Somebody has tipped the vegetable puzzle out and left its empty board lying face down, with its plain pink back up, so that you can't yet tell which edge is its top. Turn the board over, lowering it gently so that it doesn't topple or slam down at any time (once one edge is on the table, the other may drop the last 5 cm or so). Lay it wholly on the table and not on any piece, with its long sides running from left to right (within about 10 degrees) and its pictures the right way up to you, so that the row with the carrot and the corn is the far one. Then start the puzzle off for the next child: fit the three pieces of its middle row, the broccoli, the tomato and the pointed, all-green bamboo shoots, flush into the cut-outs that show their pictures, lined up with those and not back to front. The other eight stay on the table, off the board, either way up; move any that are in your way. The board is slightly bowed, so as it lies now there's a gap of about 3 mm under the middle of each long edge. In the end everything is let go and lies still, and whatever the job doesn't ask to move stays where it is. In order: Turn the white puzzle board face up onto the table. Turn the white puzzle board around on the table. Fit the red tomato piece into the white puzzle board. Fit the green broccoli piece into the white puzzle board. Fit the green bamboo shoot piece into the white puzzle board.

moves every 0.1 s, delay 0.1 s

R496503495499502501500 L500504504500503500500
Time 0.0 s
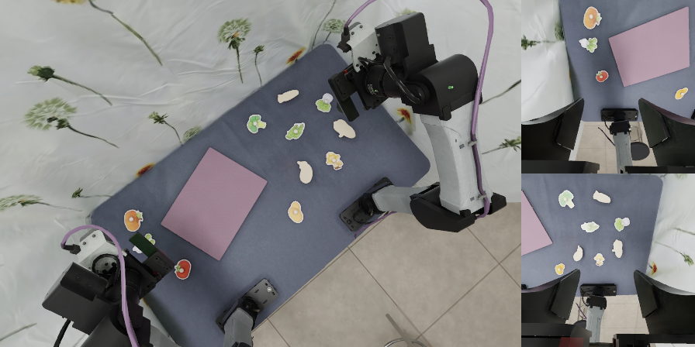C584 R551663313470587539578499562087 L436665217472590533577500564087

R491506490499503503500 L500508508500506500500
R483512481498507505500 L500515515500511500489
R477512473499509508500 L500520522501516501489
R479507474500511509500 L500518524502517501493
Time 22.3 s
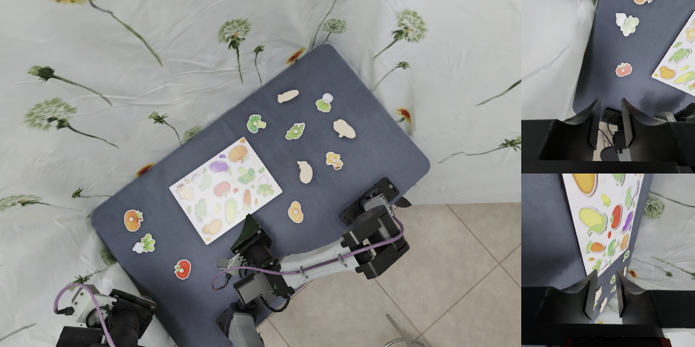C584 R490721241450562561464421550030 L428684191465591521552500585033

R520492533491503488500 L504504507502496498500
R519497530491502487500 L505504508502495497500
R521497532488503485500 L509508516503491494500
R523498531485503484500 L513512524504488492500
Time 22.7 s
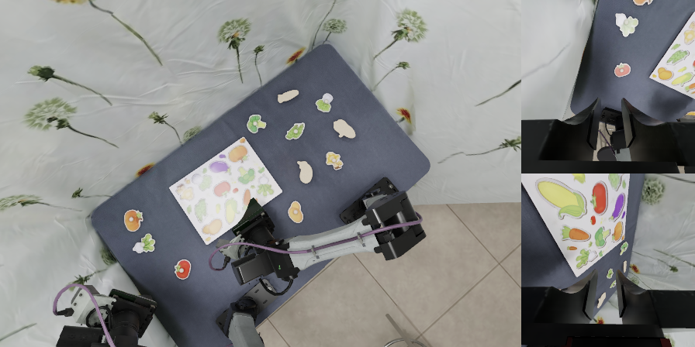C584 R493714252455567559466426558030 L428684192465591521549499587033

R521500526486502485500 L513513523504488491500
R519497526484502487500 L515517524505485489500
R517494525482501488500 L517520525505482487500
R513494522483501491500 L517521524504484488500
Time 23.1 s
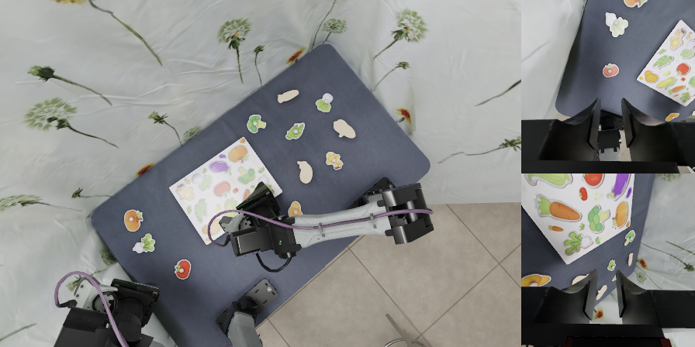C584 R499712264468578553464438569030 L431685199469592523540491591033

R514493525481501493500 L517522525504482488510
R515495524479500494500 L517522526504480488510
R513496521480500495500 L515520525503482489506
R512495523480500497500 L514522527502481489519
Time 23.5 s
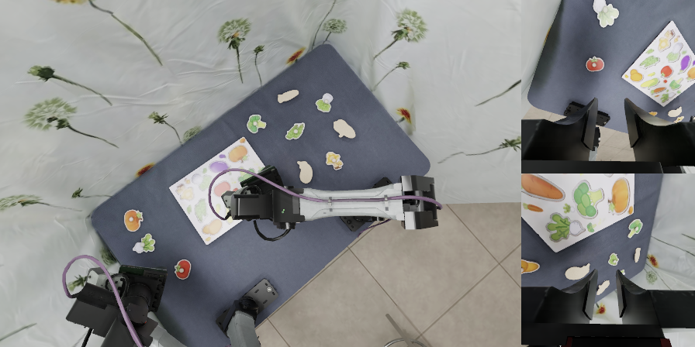C584 R504709275476587543467451581030 L436690207476595522526484595042

R511496522479499499500 L513523529502479490519
R510497519480498500500 L512523527501481491512
R510496523480499503500 L512523528501480491519
R509497522479498506500 L512524529501479491518
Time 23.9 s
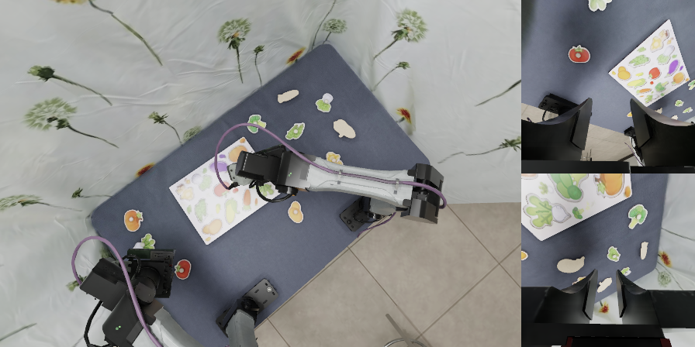C584 R509708287480593531473464589030 L441694215483597520509481598064

R507497520480498507500 L511523527501481492511
R506497522481498510500 L512525528500480492508
R504497523481497512500 L513526529500478493508
R502497520482497512500 L513525527499480493505
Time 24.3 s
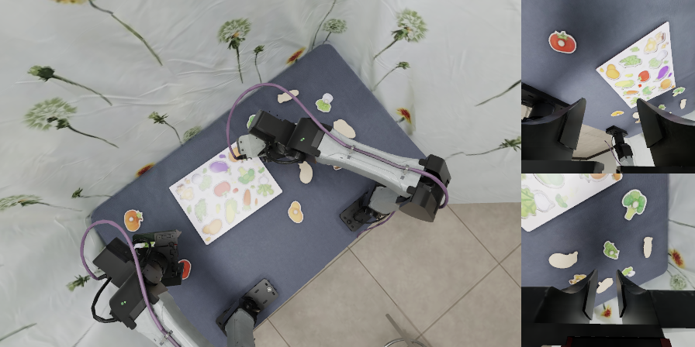C584 R515707298477595519482476595030 L445699223488598518491481598083

R501498523483497514500 L513527528499479493500
R500502523484497516500 L513528530498478494500
R499506520485497515500 L513527527498480494500
R498508524486497517500 L514529528497479494500
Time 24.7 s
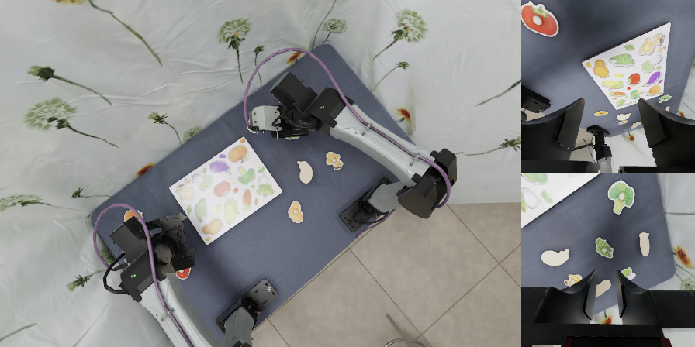C584 R521705309467594510490486598030 L449705231493599515474484595086

R495509525486497519500 L514531529496476494500
R492507523488496518500 L513528525496479495500
R488504520491496516500 L514530525496479496500
R484502514493495515500 L514531526496478497500
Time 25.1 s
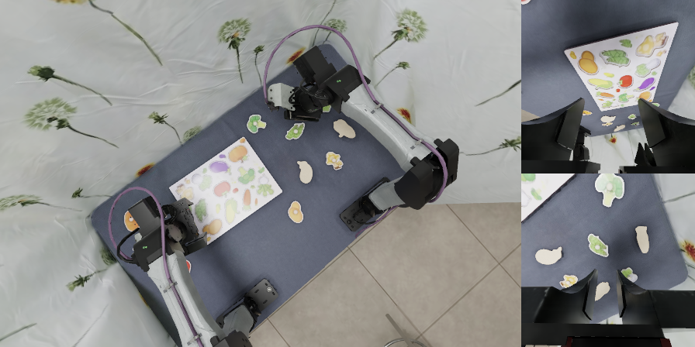C584 R526708317458591502497496600030 L454712240496599511457489589086

R484502510495495514500 L514529524495480497500
R485502506496495512500 L515532525494479497500
R486502505497495510500 L513530524495479498500
R485503502497495508500 L511527525496480499500
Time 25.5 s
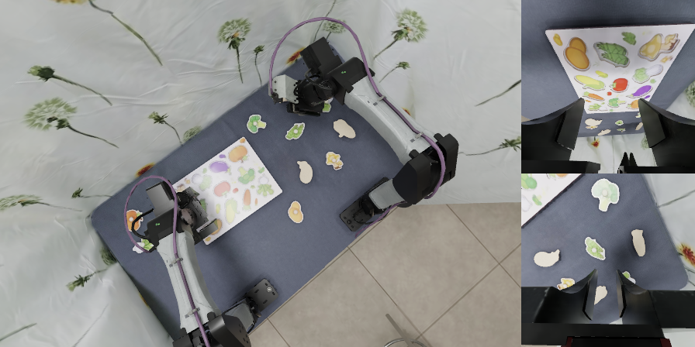C584 R526708319453588500497498600030 L458720248499600505442496581086

R485504502497495507500 L506517519498485500500
R486504502497496507500 L503515517499487501500
R486503502497496507500 L503514514499489501500
R488502502498497507500 L505516513499491501500
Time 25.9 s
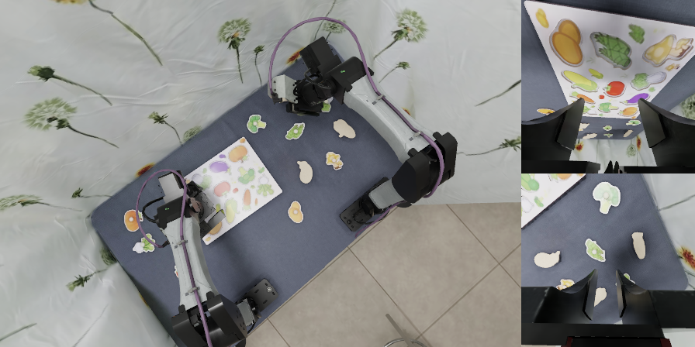C584 R525708319451587498495500600030 L461726253501600502431499572086

R491499502499497506500 L506516511499493501500
R494498501500498504500 L505514509499494501500
R497499500 L504513507499495501500
L504514505498496501500
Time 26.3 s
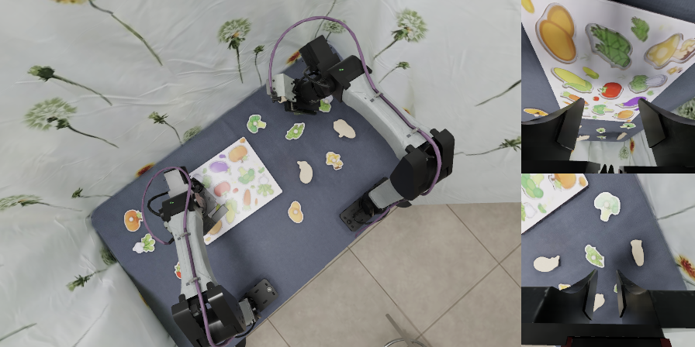C584 R522708320447585496492500600030 L462729256501600501427500568086

L504514503498497501500
L504514502
L504513501
L504512500
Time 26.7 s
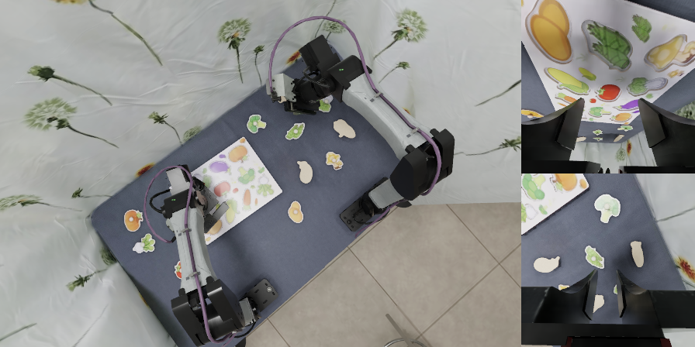C584 R522708320446584496492500600030 L462731257501600502425499566086

L505511498
L505510497
L505509497
L506510496
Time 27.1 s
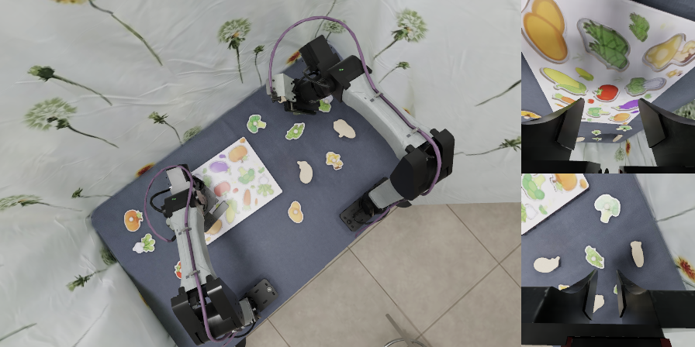C584 R522708320446584496492500600030 L461732258500600502425499566086

L505509496
L505509496
L503507495
L502505495
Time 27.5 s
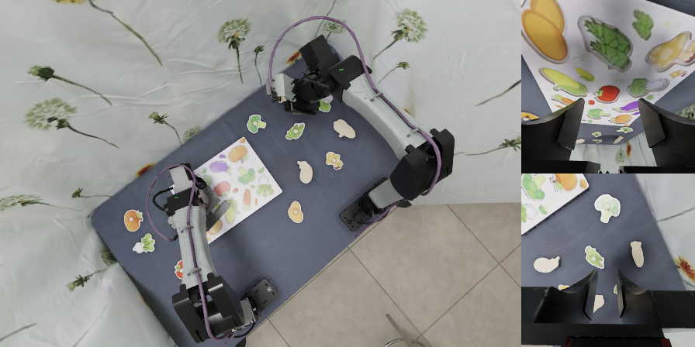C584 R522708320446584496492500600030 L462733258500600501425499566086

L501502497
hold
hold
hold
